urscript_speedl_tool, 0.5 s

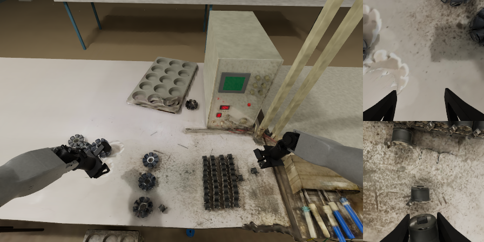R 397 808 408, -33 94 -4, -13 0 99, 31. L -349 755 366, 25 93 28, 74 0 -67, 55. Base. Camera 861, 0 76 65, 100 0 0

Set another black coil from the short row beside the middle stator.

speedl(in_tool([0.133, 0.000, 0.021, -0.04, 0.03, 0.10]), a=5) # right
rq_move(255) # right
speedl(in_tool([0.000, 0.000, 0.000, 0.00, 0.00, 0.00]), a=5) # left
rq_move(98) # left
set_base([0.000, 0.000, -0.002])
